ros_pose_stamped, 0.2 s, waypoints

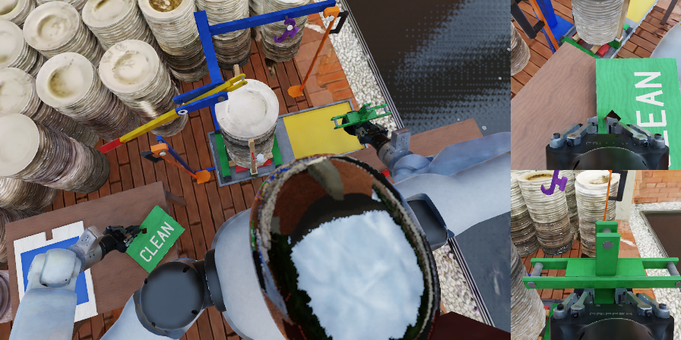R 324 -390 570, 79 -1 -62, -2 -100 -1, 28. L 187 427 502, 25 -38 -89, -83 -55 0, 13. Camera 50 58 1474, 22 -6 -97, -28 -96 0
right_pose: {position: {x: 0.3238, y: -0.3895, z: 0.5696}, orientation: {x: 0.899, y: -0.009, z: 0.437, w: 0.001}}
right_gripper: {position: 0.0280}
left_pose: {position: {x: 0.1865, y: 0.4269, z: 0.5023}, orientation: {x: 0.856, y: -0.461, z: 0.205, w: 0.109}}
left_gripper: {position: 0.0129}

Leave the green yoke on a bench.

right_pose: {position: {x: 0.3055, y: -0.4218, z: 0.5694}, orientation: {x: 0.899, y: -0.010, z: 0.438, w: 0.002}}
right_gripper: {position: 0.0000}
left_pose: {position: {x: 0.1893, y: 0.4225, z: 0.5030}, orientation: {x: 0.838, y: -0.493, z: 0.203, w: 0.121}}
left_gripper: {position: 0.0000}
